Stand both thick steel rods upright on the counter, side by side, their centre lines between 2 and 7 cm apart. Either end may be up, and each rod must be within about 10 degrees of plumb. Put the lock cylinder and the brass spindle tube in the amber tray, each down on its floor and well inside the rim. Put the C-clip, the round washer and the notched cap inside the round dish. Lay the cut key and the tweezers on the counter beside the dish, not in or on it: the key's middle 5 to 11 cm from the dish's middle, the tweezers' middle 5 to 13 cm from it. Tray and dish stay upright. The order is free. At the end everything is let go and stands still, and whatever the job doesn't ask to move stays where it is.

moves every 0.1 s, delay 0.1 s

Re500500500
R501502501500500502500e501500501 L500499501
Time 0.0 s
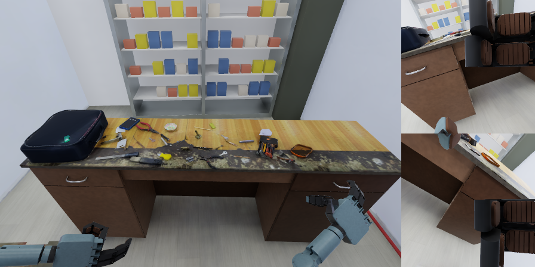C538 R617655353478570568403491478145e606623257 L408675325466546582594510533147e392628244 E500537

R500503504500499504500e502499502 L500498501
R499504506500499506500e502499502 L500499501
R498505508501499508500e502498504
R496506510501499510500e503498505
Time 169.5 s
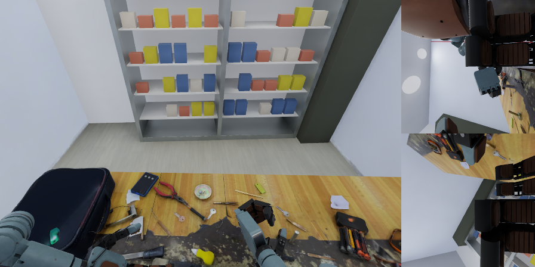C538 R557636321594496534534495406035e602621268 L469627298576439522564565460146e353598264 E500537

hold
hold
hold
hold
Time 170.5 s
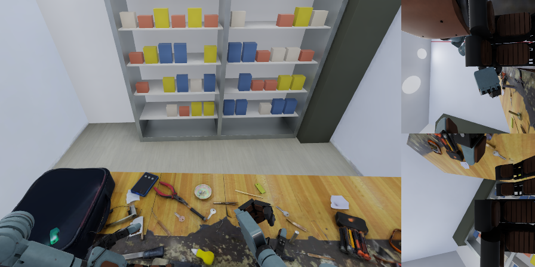C538 R557636321594496534534495406035e602621268 L469627298576439522564565460146e353598264 E500537

done
